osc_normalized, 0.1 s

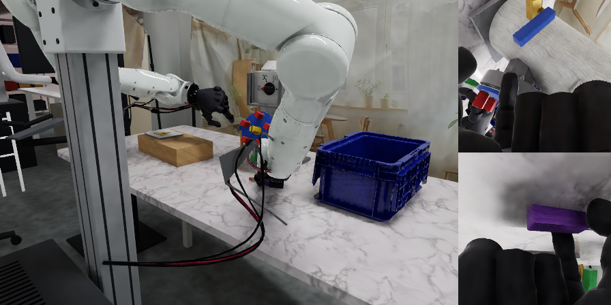R 442 -120 12, -10 61 -79, -99 -11 4, 23, tips -14 -141 196, -4 -165 189, -30 -138 94, -13 -136 83, 2 -128 80. L 523 116 149, 35 -21 -91, 40 -85 35, 35, tips -38 145 188, -26 179 184, -29 139 86, -18 136 76, 1 130 70. Camera -291 -662 371, 70 65 -29, 68 -73 0

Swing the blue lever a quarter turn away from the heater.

[0.000, 0.000, 0.000, 0.000, 0.000, 0.000, 0.42, 0.000, 0.000, 0.000, 0.000, 0.000, 0.000, 0.000, 0.000, 0.000, 0.000, 0.000, 0.000, 0.000, 0.000, 0.000, 0.024, 0.017, -0.015, 0.130, -0.147, -0.060, 0.18, 0.000, 0.000, 0.000, 0.000, 0.000, 0.000, 0.000, 0.000, 0.000, 0.000, 0.000, 0.000, 0.000, 0.000, 0.000]
